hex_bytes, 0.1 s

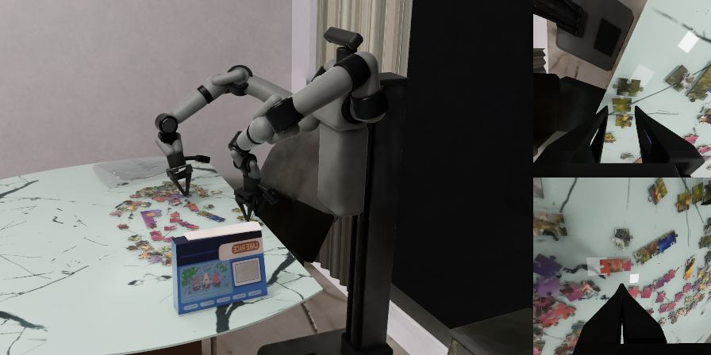R -270 757 1928, 26 94 -21, 36 -30 -88, 0. L -46 792 1819, -1 100 0, -68 0 -73, 41. Camera 814, 0 34 94, 100 0 0

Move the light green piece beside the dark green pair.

800800800800800800FFF80080381680080080087B
